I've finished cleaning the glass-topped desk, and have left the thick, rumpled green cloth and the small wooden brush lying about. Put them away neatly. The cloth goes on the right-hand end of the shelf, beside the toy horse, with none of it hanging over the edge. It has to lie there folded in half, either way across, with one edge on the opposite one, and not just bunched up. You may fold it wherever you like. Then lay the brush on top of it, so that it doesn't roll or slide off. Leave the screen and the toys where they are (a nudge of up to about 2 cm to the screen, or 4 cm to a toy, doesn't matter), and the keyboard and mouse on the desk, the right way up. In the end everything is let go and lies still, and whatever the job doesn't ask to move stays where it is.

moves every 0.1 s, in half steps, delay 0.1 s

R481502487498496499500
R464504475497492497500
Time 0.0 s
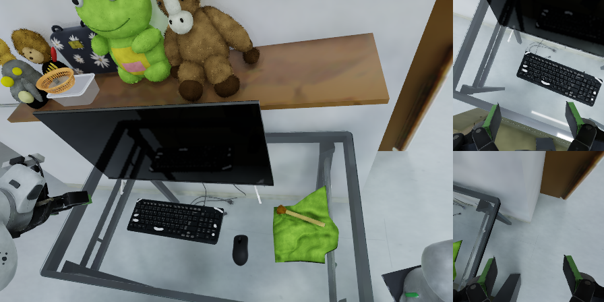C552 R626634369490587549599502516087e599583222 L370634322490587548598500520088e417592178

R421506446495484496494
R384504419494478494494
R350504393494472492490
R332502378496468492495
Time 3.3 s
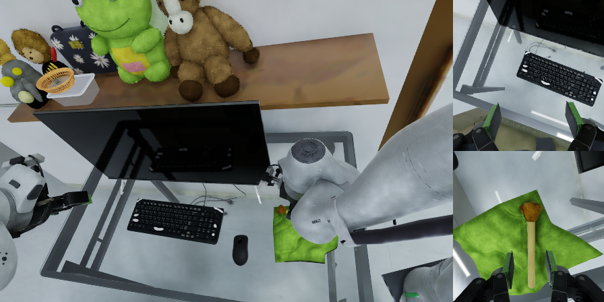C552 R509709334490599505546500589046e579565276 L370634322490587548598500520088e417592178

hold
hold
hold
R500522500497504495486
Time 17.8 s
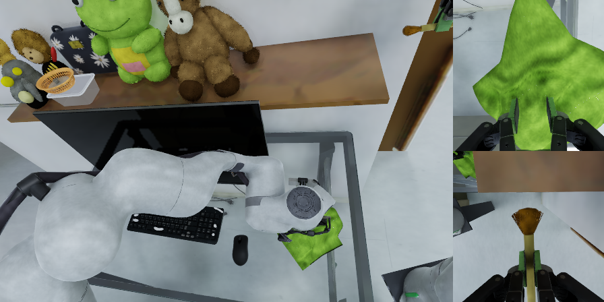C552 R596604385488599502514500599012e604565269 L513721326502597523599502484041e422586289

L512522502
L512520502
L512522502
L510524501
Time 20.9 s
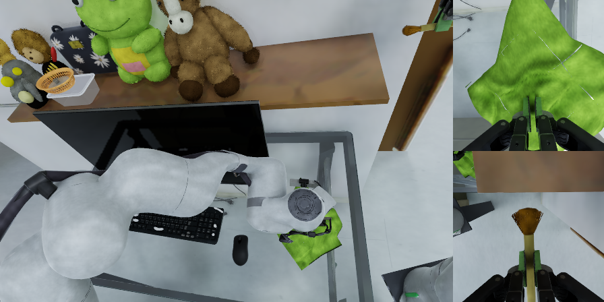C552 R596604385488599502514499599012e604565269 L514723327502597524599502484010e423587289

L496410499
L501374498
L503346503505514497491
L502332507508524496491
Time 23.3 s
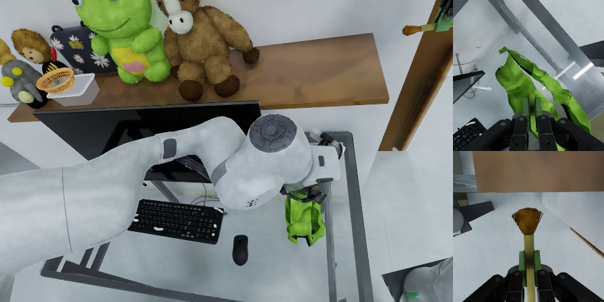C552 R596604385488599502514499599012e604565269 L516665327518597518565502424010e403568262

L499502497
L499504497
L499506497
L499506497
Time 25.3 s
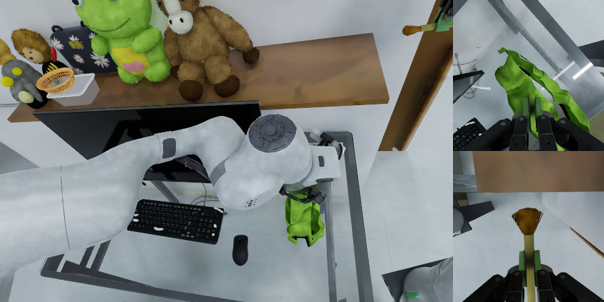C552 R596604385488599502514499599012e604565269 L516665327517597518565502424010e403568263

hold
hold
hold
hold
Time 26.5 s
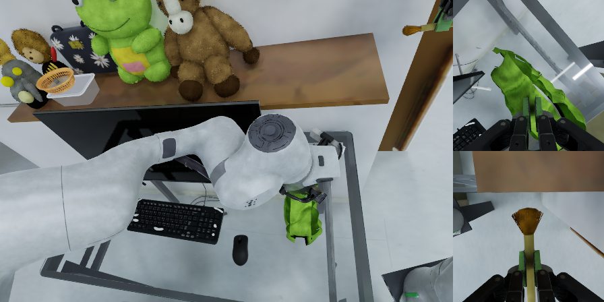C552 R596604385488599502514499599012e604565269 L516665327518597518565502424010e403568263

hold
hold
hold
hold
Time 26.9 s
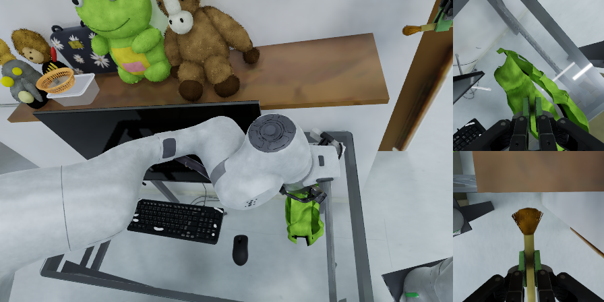C552 R596604385488599502514499599012e604565269 L516665327518597519565502424010e403568263

hold
hold
hold
hold
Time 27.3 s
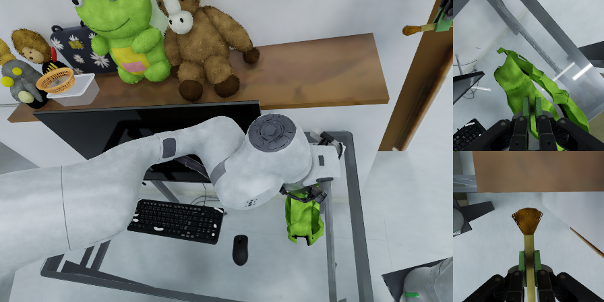C552 R596604385488599502514499599012e604565269 L516665327518597519565502424010e403568263

hold
hold
hold
hold
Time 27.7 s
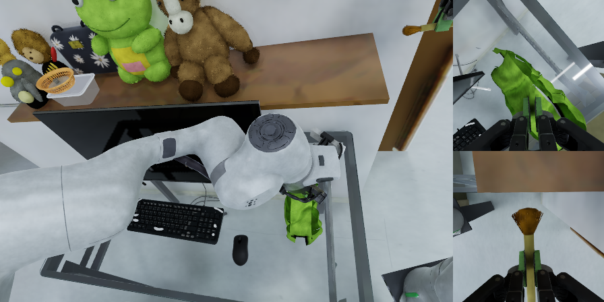C552 R596604385488599502514499599012e604565269 L516665327518597519565502424010e403568263

hold
hold
hold
hold
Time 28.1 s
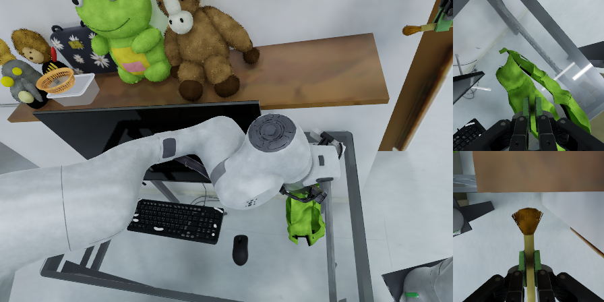C552 R596604385488599502514499599012e604565269 L516665327518597519565502424010e403568263

hold
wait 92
L506478500501480498491
L513456498501462496491
L522424497502436494491
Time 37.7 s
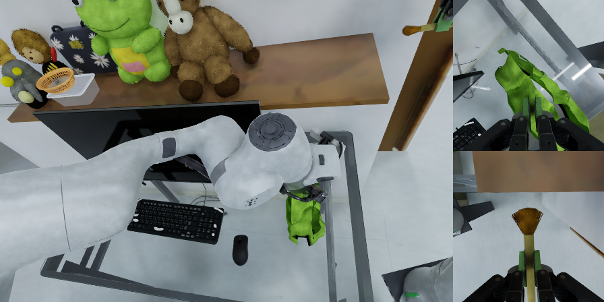C552 R596604385488599502514499599012e604565269 L516664327518597518568501426010e403568262

L528404499504420493491
L529394501506410494491
L529394508508404496491
L530398512509402499491
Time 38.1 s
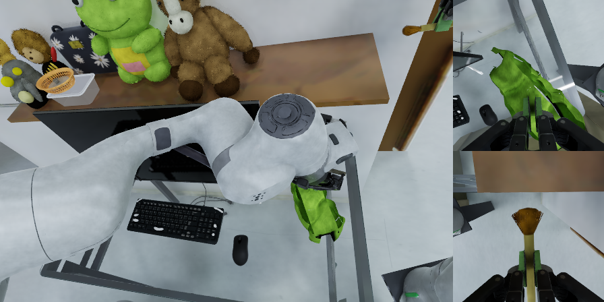C552 R596604385488599502514499599012e604565269 L521649324516596522589495455010e403567259

L532402517511400499491
L536404518515400501491
L538404519514398503491
L539406528516398503491
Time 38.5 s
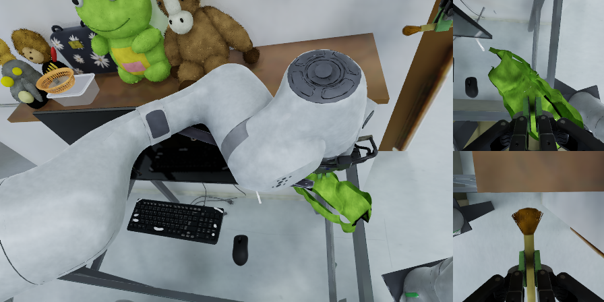C552 R596604385488599502514499599012e604565269 L525632322509597524600491501010e411567253

L541408541516398503491
L543414567524412504491
L546420589530428504491
L546434615534442505491
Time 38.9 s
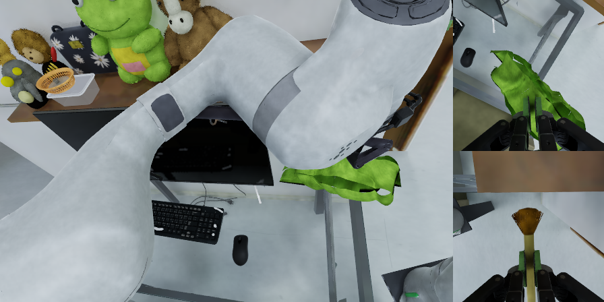C552 R596604385488599502514499599012e604565269 L530616323500597526589488543010e428569244

L543442630536452506491e667596505
L536462639534460505491e646596530
L532476644534466505491
L526498637532474504491
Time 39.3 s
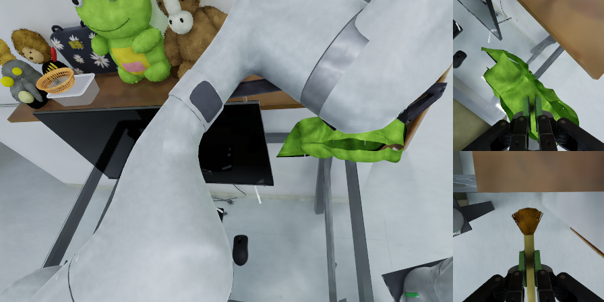C552 R596604385488599502514499599012e604565269 L536606337497593536579480558010e446578243

L521510632531482502491
L517522626530488499491
L516526623527492496491
L512528622525492496491
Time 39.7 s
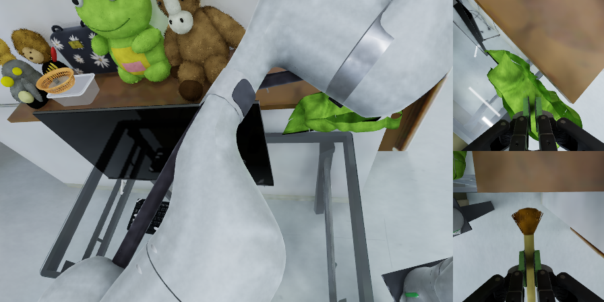C552 R596604385488599502514499599012e604565269 L540605352495588547575472560010e455585248

L508528621523494495491
L506528620523494495491
L507528618522496497491e535544535
L502528619520496496491
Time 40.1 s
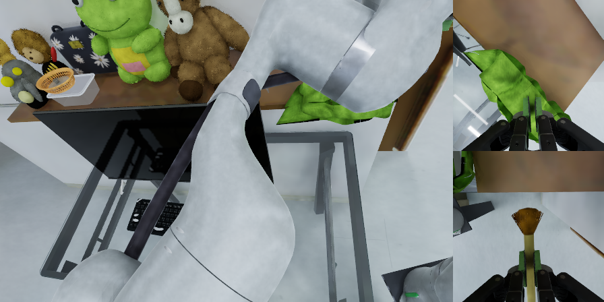C552 R596604385488599502514499599012e604565269 L542607364499584554573464558010e457588251

L497526621522496497491
L488522623522496499491
L480520624519496500491
L469522625516494503491
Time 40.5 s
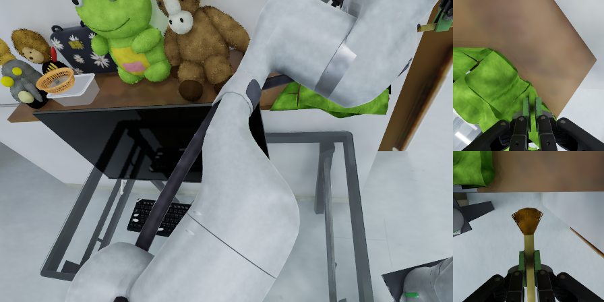C552 R596604385488599502514499599012e604565269 L544608375504581558572457555010e459591255

L464524627516494503491
L464528627513494504491
L464530625514494503491
L469528612511496504491
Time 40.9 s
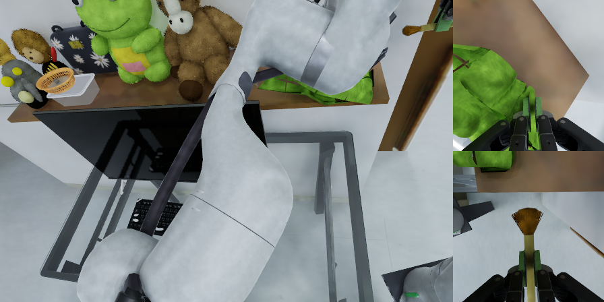C552 R596604385488599502514499599012e604565269 L540608386505579561571454553010e459594261

L473528601511496504491
L478528577511496506491
L483528562509494505491
L487528551509494505491
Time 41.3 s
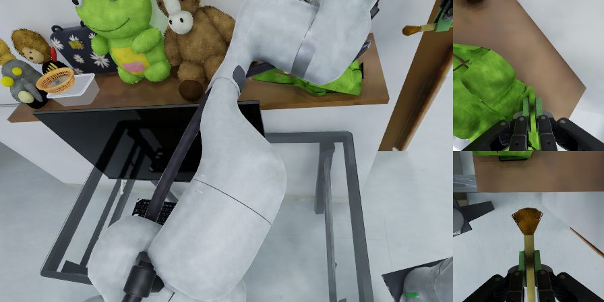C552 R596604385488599502514499599012e604565269 L538608394506578563571453552010e459596267

L487526546507494504491
L485528546507494504491
L485528546507494504491
L486526542508494503491
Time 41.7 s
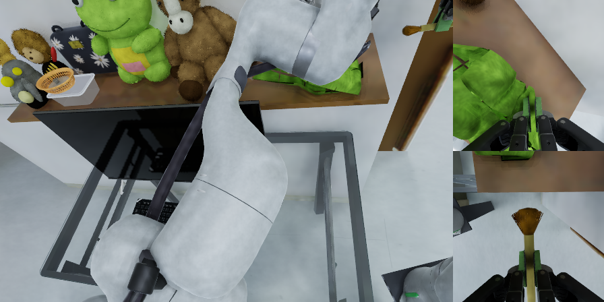C552 R596604385488599502514499599012e604565269 L538609396505577563572453552010e460597268

L489520532506496502491
L492516525
L492514518
L492514516
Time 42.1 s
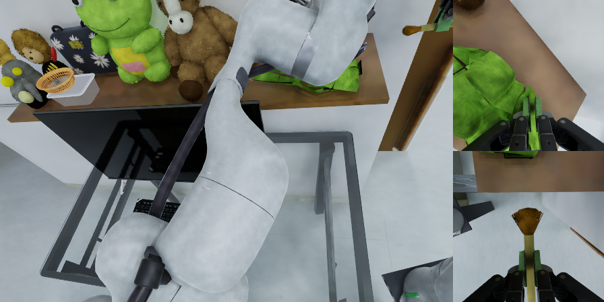C552 R596604385488599502514499599012e604565269 L537610398504576565571452551010e460598269

L492514516
L493514515
L494512513
L494512513
L494512513
L494512513
L494512513
L494512513
L494512513
L494512511
L494512511
L494512511
L494512511
L494512511
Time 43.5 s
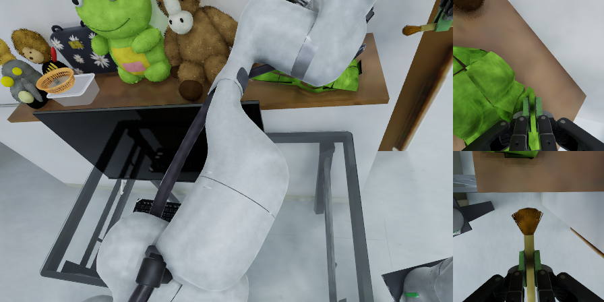C552 R596604385488599502514499599012e604565269 L537610399504576565571452551010e460599269

L494512511
L494512511
L493512508
L493512508
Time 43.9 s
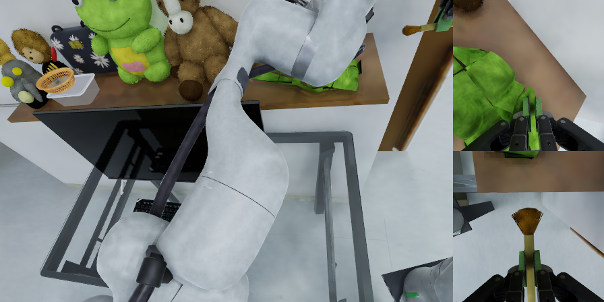C552 R596604385488599502514499599012e604565269 L537610399504576565571452551010e460599269

L493512508e508512503
L493512508
L494510506
L494510504
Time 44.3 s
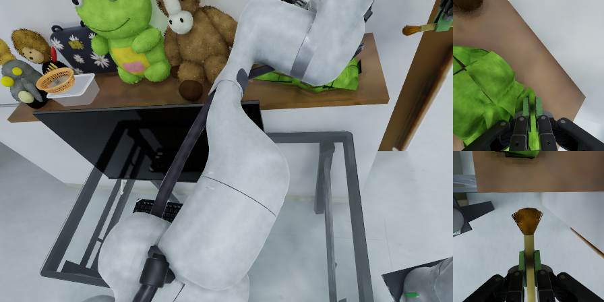C552 R596604385488599502514499599012e604565269 L537611400505576565571451551010e460599270

L495510503
L493510502
L493510502
L493510502
L494510500
L494510500
L494510500
L494510500
L494510500
L494510500
L494504511501494503491
L497498520502490501491
L497494527504486499491
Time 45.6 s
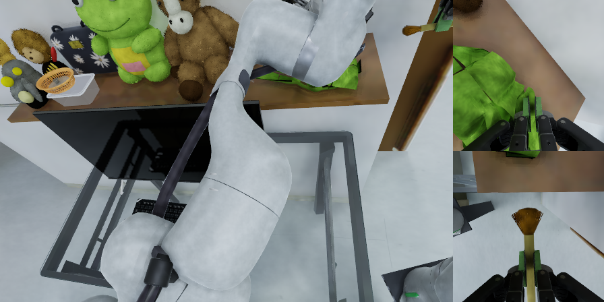C552 R596604385488599502514499599012e604565269 L537610400504575566571451551010e461601271

L499490534504484499491
L500490525504486499514e480558586
L501488517505490497506
L499484510505492497517e482530549
